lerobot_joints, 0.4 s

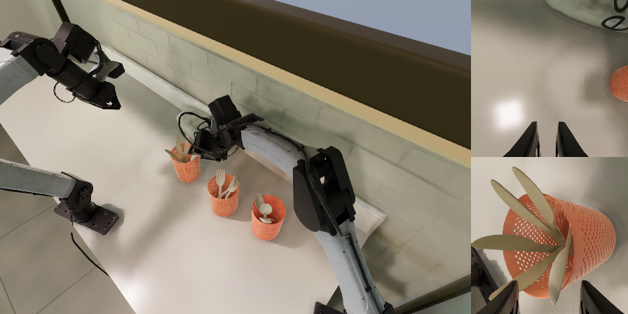R joints 57 136 121 -35 -25 41, 270 149 132, -4 72 -70, 41 -62 -66, 43. L joints -3 62 76 -74 0 0, 239 389 267, 49 -2 -87, -5 -100 0, 15. Camera -171 -170 713, 61 26 -75, 39 -92 0
{"right_j1.pos": 57.2, "right_j2.pos": 136.2, "right_j3.pos": 120.9, "right_j4.pos": -34.7, "right_j5.pos": -24.8, "right_j6.pos": 41.0, "right_grip.pos": 44, "left_j1.pos": -3.0, "left_j2.pos": 62.2, "left_j3.pos": 75.7, "left_j4.pos": -74.2, "left_j5.pos": 0.0, "left_j6.pos": 0.3, "left_grip.pos": 15}

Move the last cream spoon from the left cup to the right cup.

{"right_j1.pos": 57.2, "right_j2.pos": 136.4, "right_j3.pos": 121.3, "right_j4.pos": -34.8, "right_j5.pos": -24.8, "right_j6.pos": 41.7, "right_grip.pos": 0, "left_j1.pos": -3.0, "left_j2.pos": 62.2, "left_j3.pos": 75.7, "left_j4.pos": -74.2, "left_j5.pos": 0.0, "left_j6.pos": 0.3, "left_grip.pos": 16}
